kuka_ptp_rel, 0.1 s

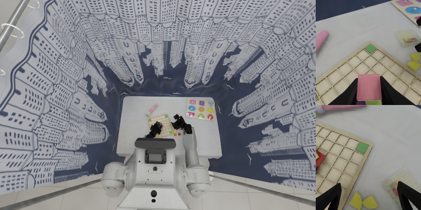R joints 19 -11 1 118 23 -43 50, 447 -157 83, 54 47 -70, 65 -76 -1, 75. L joints -22 14 -29 -118 3 32 -3, 409 -16 84, 76 -42 -49, -48 -88 1, 29. Camera 77 -16 1393, 37 2 -93, 3 -100 -1

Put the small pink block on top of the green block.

R: GRIP(76.4)
L: GRIP(22.1)
